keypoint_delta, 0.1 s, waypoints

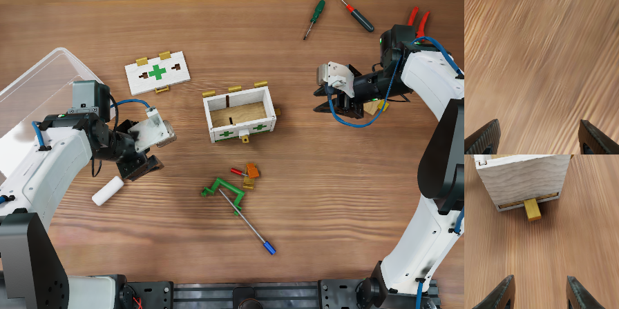R 198 717 357, -71 70 9, 9 -4 100, 36. L -169 718 230, 41 90 15, 45 -5 -89, 54. Camera 786, 0 95 31, 100 0 0

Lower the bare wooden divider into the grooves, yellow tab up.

R547503493510513499521510524 L462497483486509497476506502
